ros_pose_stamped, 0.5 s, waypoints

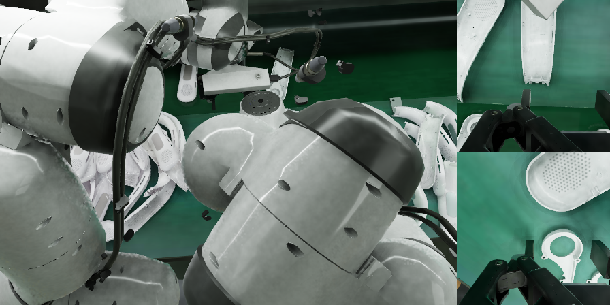R 286 -67 16, -8 -13 -99, 83 -56 1, 65. L 470 40 120, -11 -1 -99, -12 99 0, 73. Camera -96 11 939, 47 3 -88, 2 -100 -2
right_pose: {position: {x: 0.2856, y: -0.0667, z: 0.0161}, orientation: {x: 0.880, y: 0.469, z: -0.068, w: 0.040}}
right_gripper: {position: 0.0653}
left_pose: {position: {x: 0.4703, y: 0.0396, z: 0.1199}, orientation: {x: 0.062, y: -0.997, z: 0.002, w: 0.053}}
left_gripper: {position: 0.0733}

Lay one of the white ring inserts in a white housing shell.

right_pose: {position: {x: 0.2858, y: -0.0669, z: 0.0160}, orientation: {x: 0.880, y: 0.469, z: -0.068, w: 0.040}}
right_gripper: {position: 0.0205}
left_pose: {position: {x: 0.4703, y: 0.0396, z: 0.1199}, orientation: {x: 0.063, y: -0.997, z: 0.002, w: 0.052}}
left_gripper: {position: 0.0739}
